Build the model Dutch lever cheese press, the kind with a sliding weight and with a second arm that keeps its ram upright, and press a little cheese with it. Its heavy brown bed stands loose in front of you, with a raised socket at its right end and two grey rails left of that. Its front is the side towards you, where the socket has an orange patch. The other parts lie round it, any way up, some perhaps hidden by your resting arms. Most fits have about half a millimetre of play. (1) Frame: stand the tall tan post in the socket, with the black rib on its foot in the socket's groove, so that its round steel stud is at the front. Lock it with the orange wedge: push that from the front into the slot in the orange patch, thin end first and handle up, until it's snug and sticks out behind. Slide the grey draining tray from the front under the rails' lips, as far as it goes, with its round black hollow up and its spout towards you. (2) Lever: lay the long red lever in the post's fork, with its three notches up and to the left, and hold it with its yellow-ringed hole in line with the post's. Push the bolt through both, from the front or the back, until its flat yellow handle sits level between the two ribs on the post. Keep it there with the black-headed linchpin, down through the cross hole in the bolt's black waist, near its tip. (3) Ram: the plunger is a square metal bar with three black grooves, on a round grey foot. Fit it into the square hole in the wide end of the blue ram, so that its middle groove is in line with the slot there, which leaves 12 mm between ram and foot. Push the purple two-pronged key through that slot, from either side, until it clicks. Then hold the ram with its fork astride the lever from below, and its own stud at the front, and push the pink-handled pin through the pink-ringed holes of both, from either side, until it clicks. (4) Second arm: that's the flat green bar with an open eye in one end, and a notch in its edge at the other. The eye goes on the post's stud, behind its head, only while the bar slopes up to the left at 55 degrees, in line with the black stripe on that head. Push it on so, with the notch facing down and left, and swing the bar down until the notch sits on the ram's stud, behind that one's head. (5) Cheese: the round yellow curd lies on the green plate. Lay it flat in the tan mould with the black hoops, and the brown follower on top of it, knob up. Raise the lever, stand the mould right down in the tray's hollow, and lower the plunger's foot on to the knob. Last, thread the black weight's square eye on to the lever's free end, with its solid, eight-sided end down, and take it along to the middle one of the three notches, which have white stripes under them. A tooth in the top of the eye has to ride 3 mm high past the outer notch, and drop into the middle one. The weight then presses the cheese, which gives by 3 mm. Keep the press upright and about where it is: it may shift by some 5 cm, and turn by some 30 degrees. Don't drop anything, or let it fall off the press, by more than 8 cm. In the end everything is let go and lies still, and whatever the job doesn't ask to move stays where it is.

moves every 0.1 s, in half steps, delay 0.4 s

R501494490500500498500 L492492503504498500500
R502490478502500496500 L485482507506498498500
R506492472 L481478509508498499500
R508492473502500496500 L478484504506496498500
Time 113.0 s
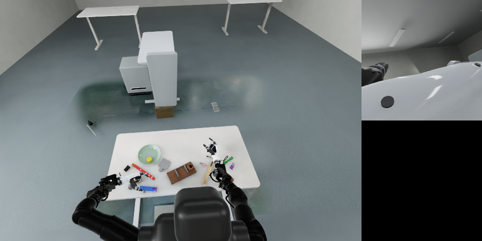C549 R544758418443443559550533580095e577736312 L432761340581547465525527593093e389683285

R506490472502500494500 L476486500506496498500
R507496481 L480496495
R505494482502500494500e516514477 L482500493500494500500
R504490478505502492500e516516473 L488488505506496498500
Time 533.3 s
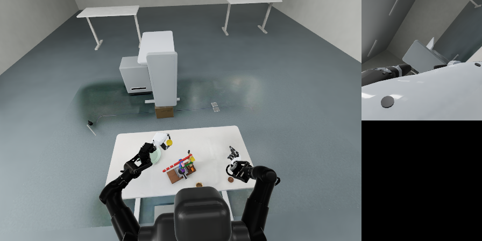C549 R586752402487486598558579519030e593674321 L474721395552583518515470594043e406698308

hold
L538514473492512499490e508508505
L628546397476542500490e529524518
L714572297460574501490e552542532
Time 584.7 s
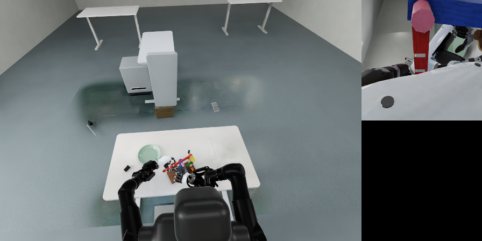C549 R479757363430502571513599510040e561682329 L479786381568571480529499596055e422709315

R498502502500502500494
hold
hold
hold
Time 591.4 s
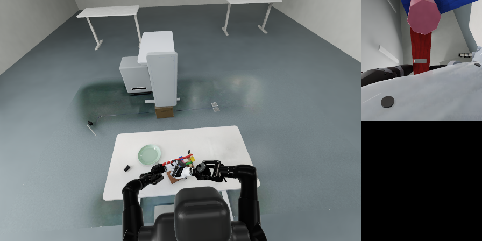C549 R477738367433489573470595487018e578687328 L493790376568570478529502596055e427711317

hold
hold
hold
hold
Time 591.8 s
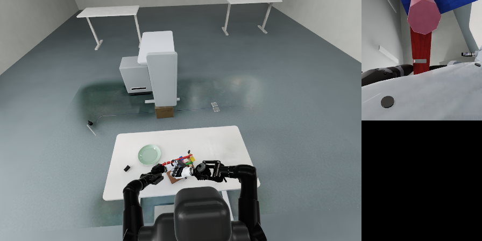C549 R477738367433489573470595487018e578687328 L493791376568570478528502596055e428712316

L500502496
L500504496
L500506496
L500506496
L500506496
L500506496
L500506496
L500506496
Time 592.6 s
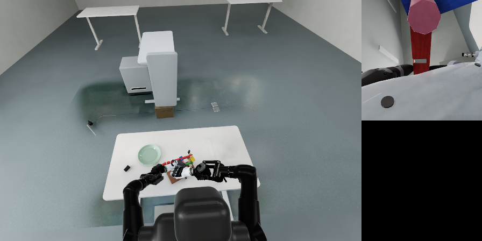C549 R477738367433489573470595487018e578687328 L494791376568570478529502596055e428712316

L500506496
L498506496
L500506496
L500506496
L500506496
L498506496
L498506496
L500506496
L500506496
L498504498
L498502498
L500502498498500500514
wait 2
L500500502500500500493
L500498504500500500492
hold
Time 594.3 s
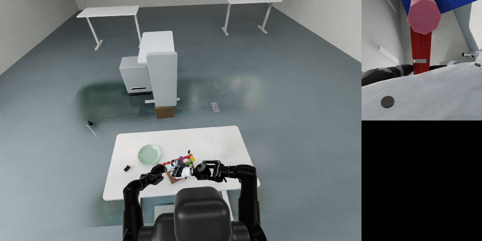C549 R477738367433489573470595487018e578687328 L494791376568570478529502596056e428712316

hold
hold
hold
L500498500500500500509
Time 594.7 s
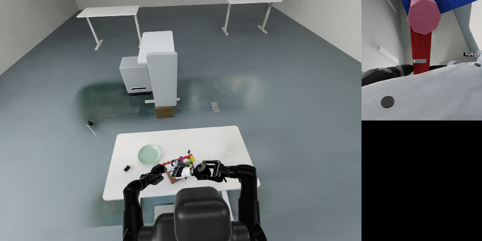C549 R477738367433489573470595487018e578687328 L493792375568570478529503596056e428713316

L500498500500500500509
hold
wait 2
L498500502500500500517
L498498502500500500516
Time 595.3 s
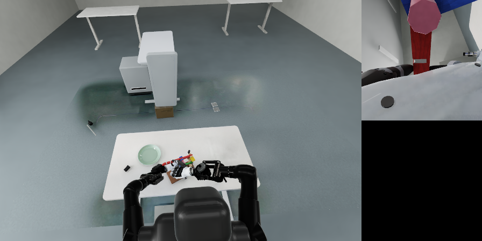C549 R477738367433489573470595487018e578687328 L494791375568570477529503596057e428712316

L498498502500500500508
hold
L490492503
L482482505
L477478508
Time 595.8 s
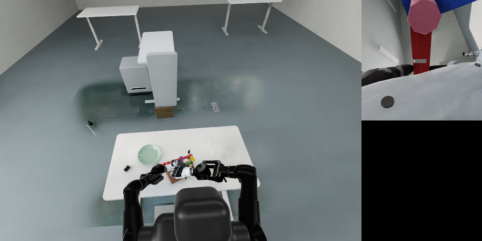C549 R477738367433489573470595487018e578687328 L494791375568570477529503596070e428712316

L485484507
L485484507
L484480505
L479478508
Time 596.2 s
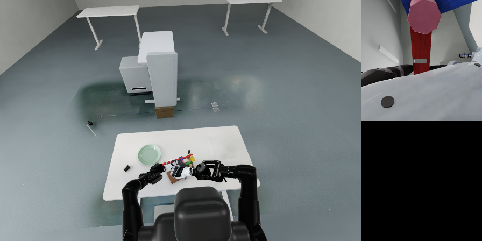C549 R477738367433489573470595487018e578687328 L491789376568570477529503596070e426711316

L485484507
L494492504
hold
hold
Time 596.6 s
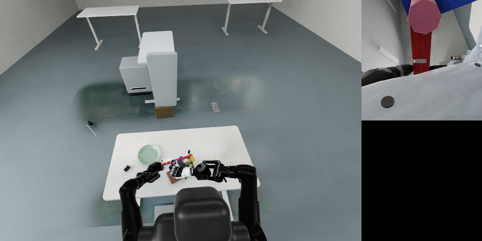C549 R477738367433489573470595487018e578687328 L488786377568570477529503596070e424708316

hold
L426482557511486515500e488480499
L247422666534456549500e460440495
L281426642529462540500e466450495
L225362640537452543500e459438487
L320410577522470530500e475460490
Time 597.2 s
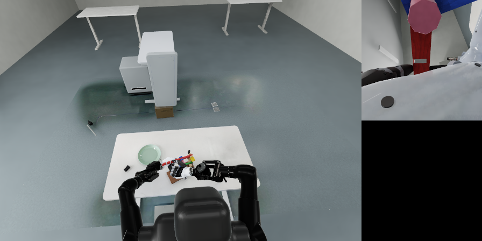C549 R477738367433489573470595487018e578687328 L485785379567571479528503596070e422706316

L318388569524466526500e473460488
L420452524509486513500e490482495
L455470515508492505500
hold
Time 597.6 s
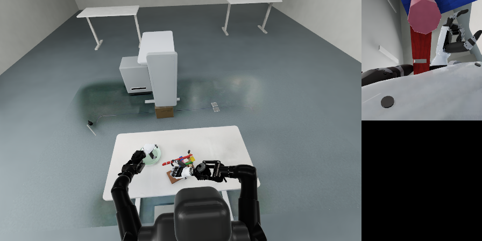C549 R477738367433489573470595487018e578687328 L438768406544589512501486599070e416697315

hold
hold
R498510498499498492490
R496520496499498484490
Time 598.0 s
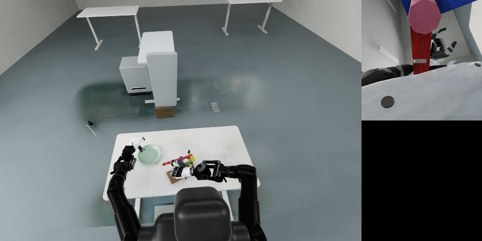C549 R477738367433489573470595487018e578687328 L421758413535591523492478597070e413692314

R494524494501498480490
R492524493501496480490
R494516496501498488490
R496512498503498490490
R498514498503498488490
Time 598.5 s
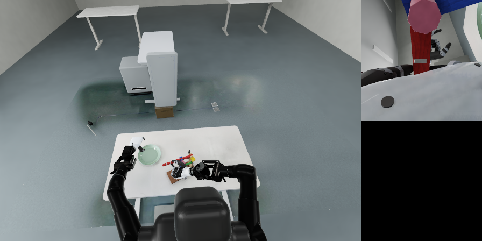C549 R477741367431494573477597487018e576686329 L421758413535591523493478597070e413692314

R498516498503500488490
R498510498501500492490
R498510498503500492490
R498514498505500492490
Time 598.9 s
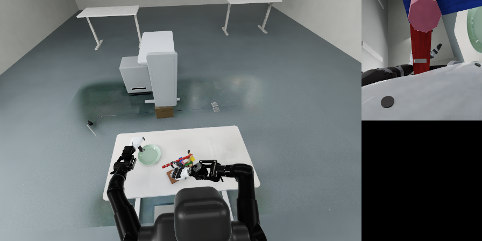C549 R476744366430499571486598488018e573684329 L421758412535591523493478597070e413692314

R498512498503500492490
R498506498
hold
hold
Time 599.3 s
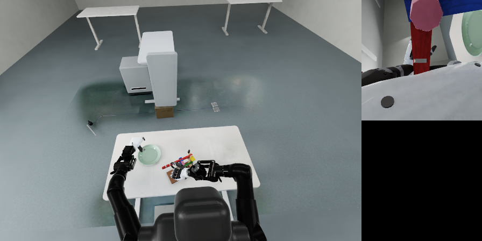C549 R476746366430502572492599490018e571684329 L421758412535591523493478597070e413692314

hold
hold
R500504498 L490506495498496500500
R500506498502498498490 L483510489496490500500
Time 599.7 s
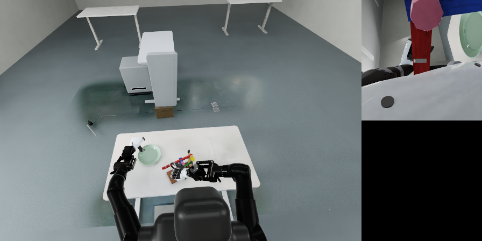C549 R476747366431503572494599491018e569684329 L421758412535591523493478597070e413692313

R500506498 L477514484496486502500
R498504498502500498490 L479512484496488502500
R498504498 L479508486496488500500
R498504498 L486502493498492500500
R500504498500500498490 L486504493498492500500
R500504498 L483508489498490500500
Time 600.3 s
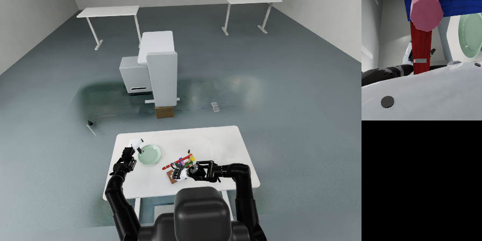C549 R476748366430503572496600492018e569684329 L418761410533591523486481597070e411691312

R498504500500500498490 L479512486496488500500
R498504500500500496490 L477512484496488502500
R500504498 L479514484496488502500
R500504498 L481510487496488500500
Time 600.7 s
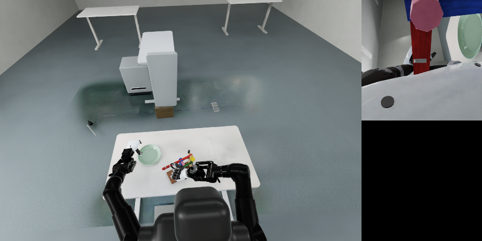C549 R476749366430503572497600493018e568684329 L415762408532592523479483596070e410691311

R500504500502500498490 L481512487496488500493
R500504500e490492499 L481514487496488502493
R500504498e492492499 L481514487496488502500
R498502496500498498490 L481514487496488500500
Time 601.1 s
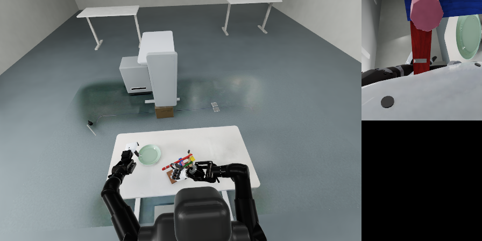C549 R475749366430504572499600493018e567683329 L411765405530593523471486595070e408690310

R498502498 L479514484496488500500
R498502500 L481514487496490502500
R498502500500500500514 L481514487496490502493
L481514487496488502493
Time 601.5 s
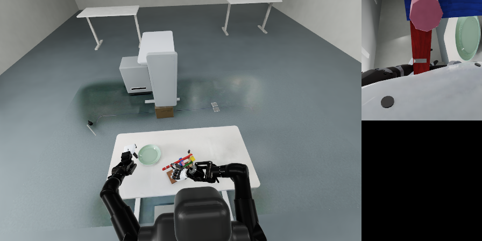C549 R476750366431504572500600494018e566683329 L407768402527593523463488592069e408690310

L479516484496488502500
R500500500500500500493 L481516485496488502500
R500500500500500500493 L479516484496488502500
L483514487496490502500
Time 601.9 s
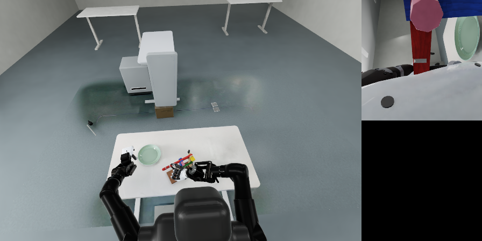C549 R475750366430505571501600494020e566682329 L403770400525594522455491589063e407691309

R500500500500500500509 L483514487496490502494
R500500500500500500509 L481516487496488502494
L481518489496488502500
L483518489496488502500
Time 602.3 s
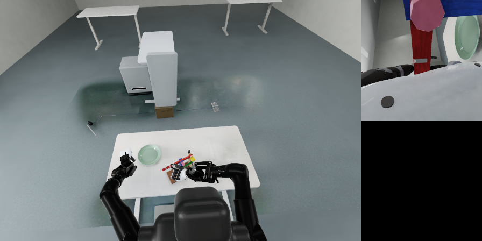C549 R475750366430505571501600494020e566682329 L399773397522595522448493585061e407692309

L485518487494490502500
L485516487494490502500
R500500500500500500516 L485518489496490502500
R500500500500500500516 L485520489496490502500
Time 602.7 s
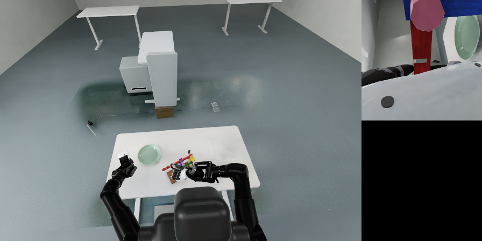C549 R475750366430505571501600494021e566682329 L394777394519596521441494580056e407693309

R500500500502500500509 L487520487496490502500
L487520489496490502500
L487520489494488502500
L487520489494488502500e517510511
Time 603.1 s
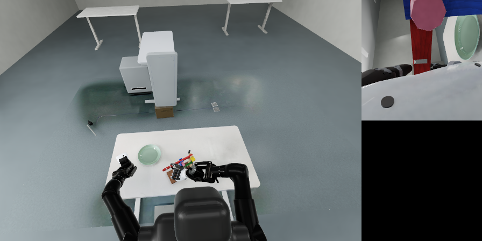C549 R475750366430505571501600494031e566682329 L390780391516597519435496576056e408695310

L494514494498494502500
R502500498 L498512502500498502500
L496516500498496500500
R504500500 L496522494496494500500
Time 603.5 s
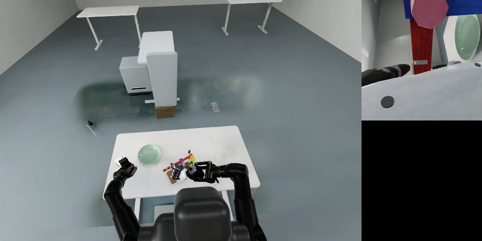C549 R475750366430504572500600494034e566682329 L386784388513598516428498570055e409698310

R504500500 L498522496496496502500
L498520496496496502500
R502500498 L498518496
L498516498498496500500
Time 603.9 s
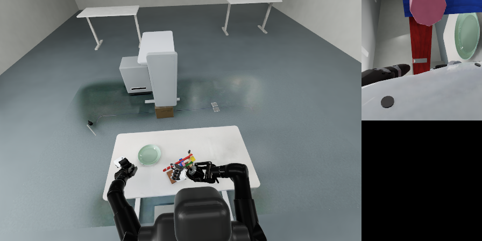C549 R475750366430504571501600495035e566682329 L384787387512598516426498567055e411700311

R506498494 L500510498e514506507
R509498493 L506504500
R509498493 L507496509
R507498492 L506498506
